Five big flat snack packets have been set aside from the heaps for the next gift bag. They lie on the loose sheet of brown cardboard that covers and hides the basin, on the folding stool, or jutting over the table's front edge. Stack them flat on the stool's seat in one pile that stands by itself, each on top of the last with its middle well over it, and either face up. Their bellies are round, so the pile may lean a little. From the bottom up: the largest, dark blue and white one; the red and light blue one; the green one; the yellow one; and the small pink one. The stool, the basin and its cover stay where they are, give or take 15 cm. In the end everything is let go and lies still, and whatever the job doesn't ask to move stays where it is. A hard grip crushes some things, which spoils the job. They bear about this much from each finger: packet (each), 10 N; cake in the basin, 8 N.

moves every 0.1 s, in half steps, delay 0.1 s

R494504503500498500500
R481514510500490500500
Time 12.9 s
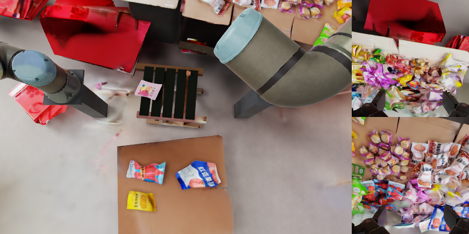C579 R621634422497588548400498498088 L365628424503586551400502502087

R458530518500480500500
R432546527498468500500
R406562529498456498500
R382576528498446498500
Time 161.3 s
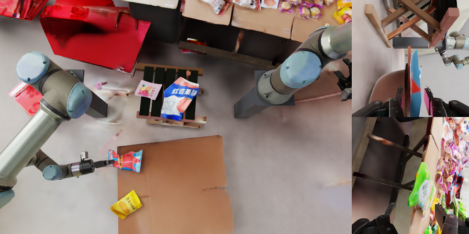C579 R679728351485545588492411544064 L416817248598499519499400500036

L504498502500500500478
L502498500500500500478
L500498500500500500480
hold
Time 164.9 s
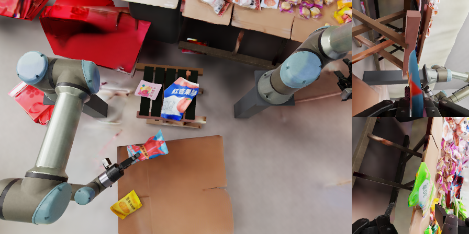C579 R679728351485545588492411544064 L462782262575489566492401492014

L654410634496448502500
L641412649496450500500
L624416657498452502500
L604422655496458502500
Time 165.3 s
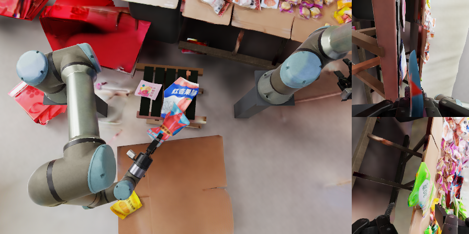C579 R679728351485545588492411544064 L488766288550491586496400492014

L581430647498464500500
L561442627498470500500
L540456599498476500500
L524472560498486500500
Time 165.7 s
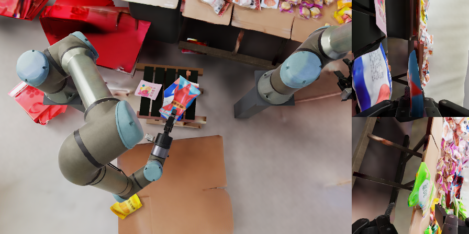C579 R679728351485545588492411544064 L500756310533492594498400493014

L511488527
L503498506
hold
hold
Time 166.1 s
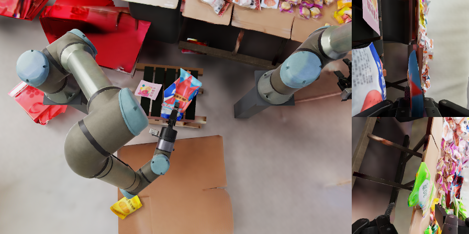C579 R679728351485545588492411544064 L502753315529493596498400493014

hold
L500512500492500503500
L498524500486500505500
L498532500480500506500
L500524500486500503500
L500520500488500503500
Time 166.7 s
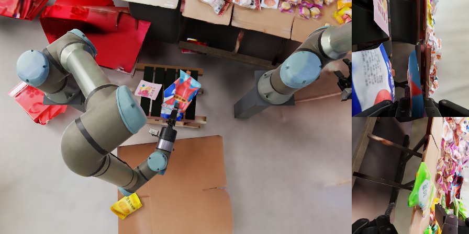C579 R679728351485545588492411544064 L502758315529503596501400503014

L500518500492500503500
L500520504479500506518
L503518506467500509518
L501516510457500512525
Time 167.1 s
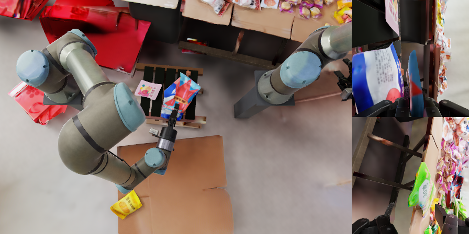C579 R679728351485545588492411544064 L502762316528516595504401515028

L501516508459500514511
L500514504459500514510
L500510500459500512500
L497506488473500507500
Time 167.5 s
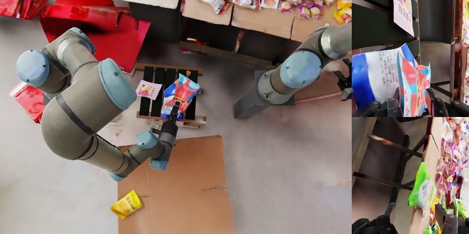C579 R679728351485545588492411544064 L502764317526539588512408538041

L494504479488500503500
L491504469
L491506469
L489506469
